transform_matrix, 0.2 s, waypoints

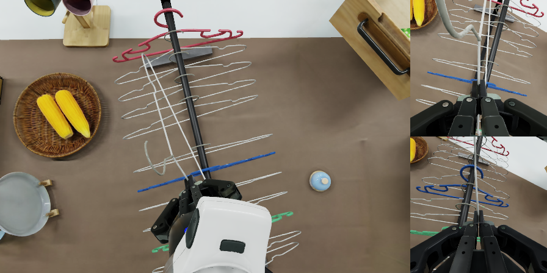R 341 -50 367, 76 10 -65, 33 -91 26, 4. L 458 25 452, 48 14 -86, 47 -88 12, 3. Camera 467 2 874, 16 0 -99, -2 -100 0
right matrix: 0.561 0.334 0.757 0.341 0.411 -0.907 0.095 -0.050 0.718 0.258 -0.646 0.367; gripper: 0.004
left matrix: 0.742 0.465 0.483 0.458 0.461 -0.877 0.137 0.025 0.487 0.121 -0.865 0.452; gripper: 0.003

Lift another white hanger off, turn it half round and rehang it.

right matrix: 0.555 0.332 0.763 0.341 0.412 -0.906 0.095 -0.049 0.723 0.261 -0.640 0.368; gripper: 0.020
left matrix: 0.744 0.465 0.480 0.456 0.458 -0.878 0.140 0.023 0.486 0.116 -0.866 0.451; gripper: 0.000
